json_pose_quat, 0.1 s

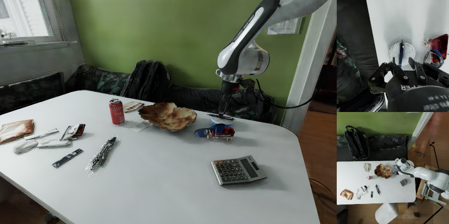R 645 -99 57, 12 6 -99, -36 93 1, 52. Camera 244 567 427, 70 -57 -43, -65 -76 -3
{"arm": {"position": [0.645, -0.099, 0.057], "rotation": [0.065, -0.182, 0.981, 0.016], "gripper": 0.052}}

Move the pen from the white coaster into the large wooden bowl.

{"arm": {"position": [0.650, -0.099, 0.049], "rotation": [0.069, -0.183, 0.981, 0.014], "gripper": 0.053}}
